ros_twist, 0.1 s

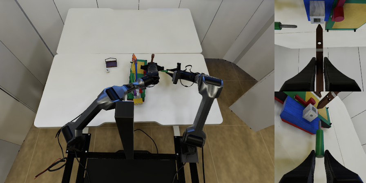R 490 -230 69, 52 76 -39, 68 -9 72, 13. L 487 -107 146, 86 -1 -51, 2 100 1, 11. Camera -198 -17 968, 50 0 -87, 3 -100 2

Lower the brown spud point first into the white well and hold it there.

right_twist: {linear: {x: 0.000, y: 0.000, z: 0.000}, angular: {x: 0.00, y: 0.00, z: 0.00}}
right_gripper: {position: 0.000}
left_twist: {linear: {x: 0.001, y: 0.006, z: 0.008}, angular: {x: -0.01, y: 0.00, z: 0.04}}
left_gripper: {position: 0.000}
